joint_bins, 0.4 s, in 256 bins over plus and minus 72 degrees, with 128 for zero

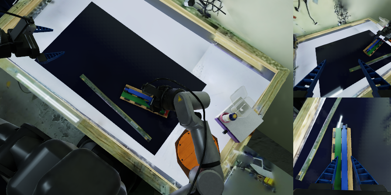R joints -93 -49 75 -76 58 -68 29, 419 4 57, -13 53 -84, 97 25 0, 40. L joints 18 71 69 -116 -71 -81 -76, 339 404 261, 75 -33 -57, -41 -91 -1, 101. Camera 249 -66 927, 18 9 -98, 60 -80 4

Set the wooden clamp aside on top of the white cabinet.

129 131 129 128 129 131 128 100 128 128 128 128 128 128 128 255
